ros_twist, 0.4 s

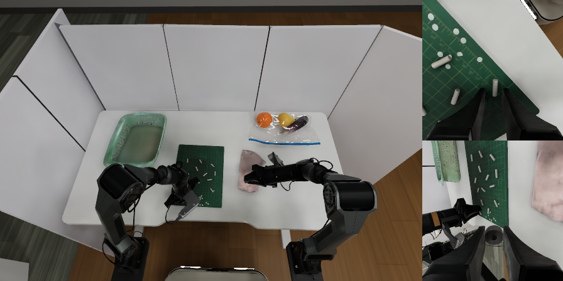R 256 -120 120, 9 80 -60, -8 -59 -80, 21. L 210 139 15, -1 0 -100, -69 72 1, 20. Camera -131 -2 993, 54 3 -84, 3 -100 -2

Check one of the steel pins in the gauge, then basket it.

right_twist: {linear: {x: 0.000, y: 0.000, z: 0.000}, angular: {x: 0.00, y: 0.00, z: 0.00}}
right_gripper: {position: 0.000}
left_twist: {linear: {x: 0.000, y: -0.004, z: 0.000}, angular: {x: -0.02, y: -0.02, z: -0.01}}
left_gripper: {position: 0.001}
